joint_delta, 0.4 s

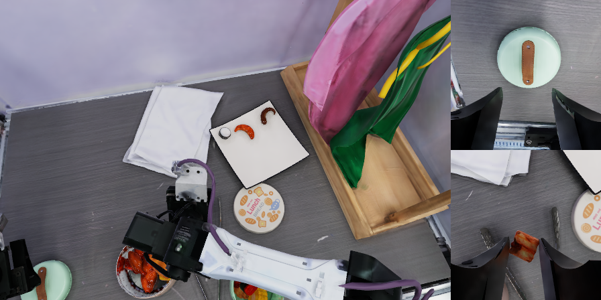R joints 58 121 101 -52 46 66, 326 32 112, 73 -19 -66, -27 -96 -1, 36. L joints 25 83 61 -52 7 22, 250 418 102, 29 1 -96, 5 -100 1, 57. Camera 147 2 769, 42 -10 -90, -22 -98 0

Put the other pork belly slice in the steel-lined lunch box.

R651579657397480509464 L500500500500500500501
